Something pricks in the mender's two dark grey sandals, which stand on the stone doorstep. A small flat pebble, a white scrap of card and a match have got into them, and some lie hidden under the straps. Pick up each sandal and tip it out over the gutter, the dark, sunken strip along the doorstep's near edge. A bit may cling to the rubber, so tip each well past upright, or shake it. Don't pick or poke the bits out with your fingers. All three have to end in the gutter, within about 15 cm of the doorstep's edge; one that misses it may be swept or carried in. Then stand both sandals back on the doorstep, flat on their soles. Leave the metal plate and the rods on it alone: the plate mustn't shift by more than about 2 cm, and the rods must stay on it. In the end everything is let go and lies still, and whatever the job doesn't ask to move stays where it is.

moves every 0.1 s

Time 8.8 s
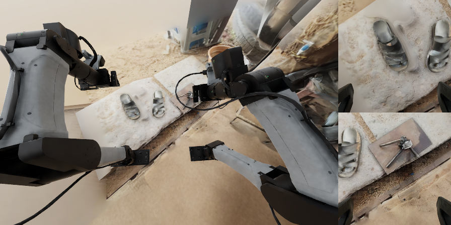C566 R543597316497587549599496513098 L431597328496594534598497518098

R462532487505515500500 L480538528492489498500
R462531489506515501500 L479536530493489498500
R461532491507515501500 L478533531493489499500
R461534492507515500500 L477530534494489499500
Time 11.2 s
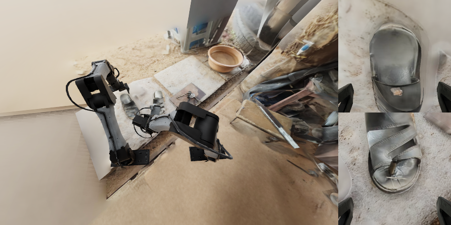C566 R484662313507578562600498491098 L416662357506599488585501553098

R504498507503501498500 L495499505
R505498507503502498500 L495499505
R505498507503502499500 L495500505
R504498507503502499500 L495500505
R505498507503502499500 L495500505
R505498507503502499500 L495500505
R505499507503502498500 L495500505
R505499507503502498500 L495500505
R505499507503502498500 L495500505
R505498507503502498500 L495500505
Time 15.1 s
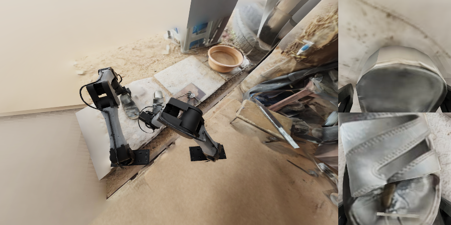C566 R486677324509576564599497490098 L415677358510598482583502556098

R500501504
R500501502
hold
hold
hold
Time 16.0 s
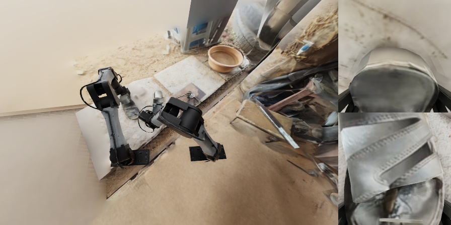C566 R486677325509576564599497490095 L415677358511598482583501556081

R501501499500500500460 L499500499500500501460
R499487501500500501490 L498486502501500502490
R496472502501500503490 L498472503502500502490
R496459502502500503490 L498461502503500503490
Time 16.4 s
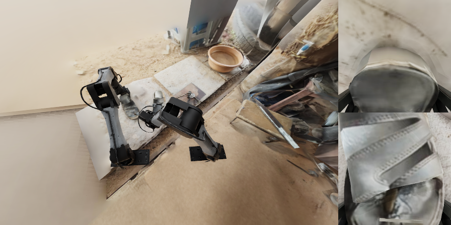C566 R486677325510577563599496490095 L416676358512597481583501556081

R495446503502500504490 L498453502504500503490
R498435508504504506490 L500442500505503503490
R502426513506508507490 L502433498505505503490
R508428519508512508490 L509443495506509503490
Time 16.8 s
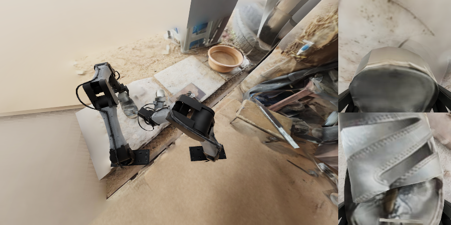C566 R490667323515579559599490489095 L416668357511598481583501556081

R512433524510514510490 L516457492506513504490
R518439525510516509490 L522469488504515503490
R513451520510513508490 L520475491502513503490
R514452521511514507490 L522477493503514503490
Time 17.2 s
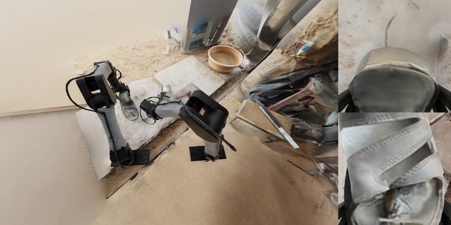C566 R498656327521580557597491476095 L421662353510598483588499548081

R519451522510515507490 L523477493505515504490
R527446525511518507490 L527476491505517504490
R517450524512514507490 L521475494505514504490
R518455523512515507490 L525474494506513504490
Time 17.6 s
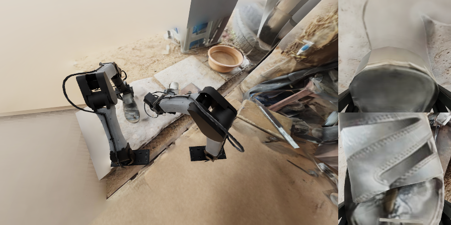C566 R506650331529580553593492463095 L429661351507599485593499537081

R524460522509516505490 L528475490506513504490
R532461523508518505490 L533474488506513504490
R534464525508519506490 L537472488507513504490
R533467524508519506490 L538473487507513504490
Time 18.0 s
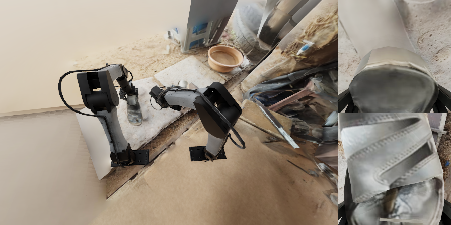C566 R518648336538580546585489448095 L439659347505599488597499526081

R530470521507518506490 L534474486507511503490
R531472521506518507490 L534475485507511503490
R533474521505518507490 L535476485508510503490
R532475520505517507490 L534476485508510503490
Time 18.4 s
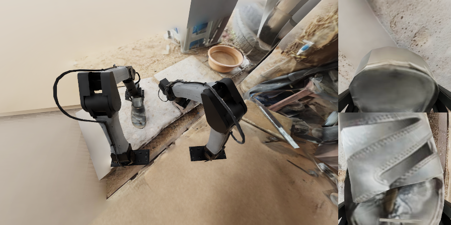C566 R531646341544583535573489433095 L451656342503600493599498515081

R532476518504517507490 L536476484508510503490
R532477515503517508490 L537476483509509503490
R527478514504516508490 L533478485509508503490
R525479509503515509490 L534478485510507502490
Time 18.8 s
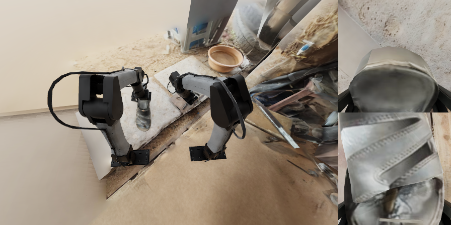C566 R543644344545586523561490422095 L463653338502600499600498505081

R523480505502515510490 L534478485510507502490
R520480503502514510490 L531479484509506502490
R517480501502514511490 L533479485510506501490
R513480499502514512490 L534479485511506501490
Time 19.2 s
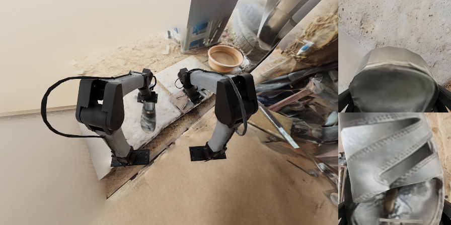C566 R551645342540591510550488414095 L474650334503600507600497497081

R510480499502512512490 L531479486510505501490
R507478500502512513490 L532478486511505501490
R504476501501511515490 L533477487513505501490
R502476503502510514490 L530478487512505501490
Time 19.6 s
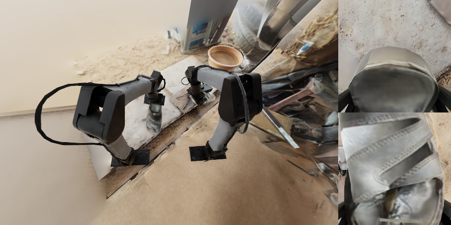C566 R555644339529596498541486410095 L487646331505599516599497489081

R499473507502510515490 L530476486513506500490
R495469510501509517490 L530475487515507499490
R494471511502508515490 L524477488514506499490
R493471515500508517490 L525475488515508499490
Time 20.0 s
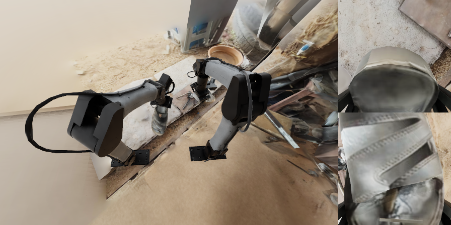C566 R556638341514599493533488406095 L497642327509596527598496480081

R492470515497508520490 L525473488516509498490
R495468520497510523490 L526470486518511497490
R497465522499511524490 L525468486519511496490
R499467522501512523490 L521469485519511496490
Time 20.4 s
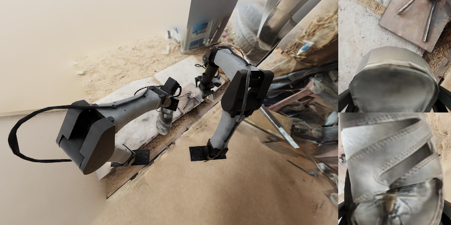C566 R557630346493599485523487404095 L508636324519590540595494468081

R500469522503514523490 L518470484519511496490
R502473520504516522490 L516470483519511496490
R503476519504518521490 L515470483519511495490
R504477517504519520490 L517472483520511495490
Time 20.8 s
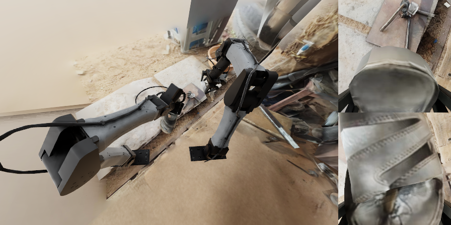C566 R562625352473596489509491401095 L515629320531580552590493456081

R503478516504521519490 L518476483520511494490
R505477515504522518490 L522482486520509494490
R507477515504523518490 L524486489520508494490
R511476514504524518490 L524487492519506493490
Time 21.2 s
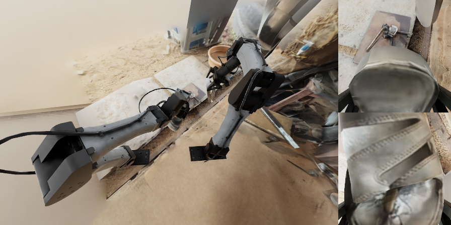C566 R568622356457590499488493401095 L526624317546564562583493445081

R513475514504524518490 L521488493519505493490
R517473513504524519490 L516489493518504493490
R519472513505523520490 L511491491517503494490
R522472511506522520490 L506490489516503494490
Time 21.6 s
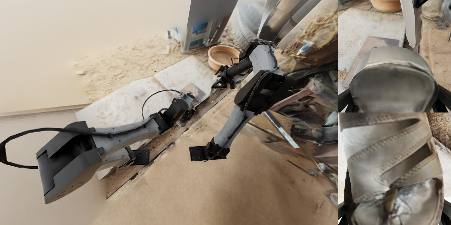C566 R578618358446583512465490407095 L534620316557544569579493439081

R524472510507521521490 L504487489517503493490
R527473506509520522490 L501484488517503492490
R529474504511518523490 L499484487516503492490
R515477503510512518490 L497490489511502496490
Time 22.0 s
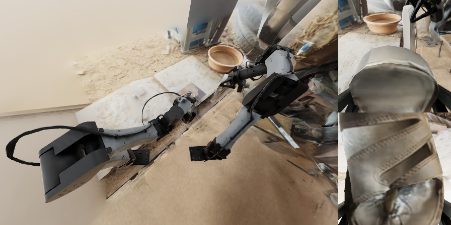C566 R592615358438573529448489416095 L536614313565525572575493435081

R514482499511510519490 L496489489511502496490
R517484495513509520490 L496483488513503493490
R511484496512507518490 L496484489511502494490
R519485493515508518490 L495484487511503494490
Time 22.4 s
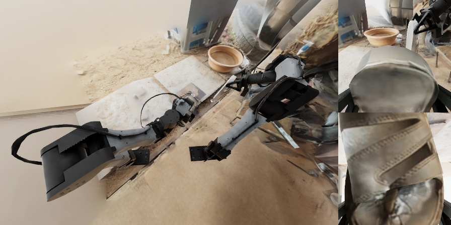C566 R601614356433562541440487421095 L535610312567511573574494433081

R519486490517509519490 L494481485513504492490
R512486494515507516490 L495483486511504494490
R513485493517508515490 L495485485510504495490
R511484495518507513490 L494484485510505495490
